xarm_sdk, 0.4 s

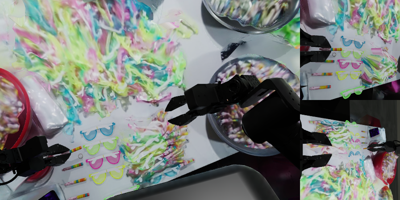R 273 -98 174, 0 60 -80, 100 0 0, 27. L 256 276 53, 5 -44 -90, -99 -13 1, 9. Camera 152 4 959, 23 -6 -97, -26 -97 0
right.set_servo_cartesian([272.7, -97.5, 174.3, 180.0, -37.2, 89.9])
right.set_gripper_position(216)
left.set_servo_cartesian([255.6, 276.2, 53.2, 179.5, -26.4, -82.1])
left.set_gripper_position(75)

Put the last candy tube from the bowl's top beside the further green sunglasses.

right.set_gripper_position(219)
left.set_servo_cartesian([256.9, 288.0, 35.8, 179.6, -26.3, -82.2])
left.set_gripper_position(20)
